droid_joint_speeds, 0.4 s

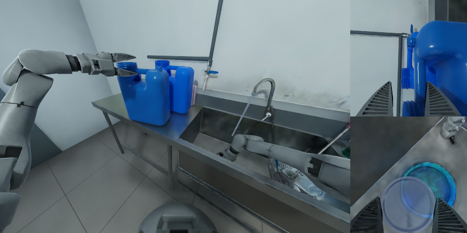R joints -11 -57 -66 -73 -2 5 64, 440 -289 45, -8 30 -95, 98 20 -2, 110. L joints 17 54 -8 -96 6 -26 -56, 668 255 742, 77 -63 -10, -10 4 -99, 71. Base. Camera 47 24 806, 84 -1 -55, 0 -100 1

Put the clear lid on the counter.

[0.07, -0.08, -0.06, -0.11, 0.05, -0.05, -0.01, 0.12, 0.00, 0.00, 0.00, 0.00, 0.00, 0.00, 0.00, 0.40, 0.000, 0.000, 0.000]
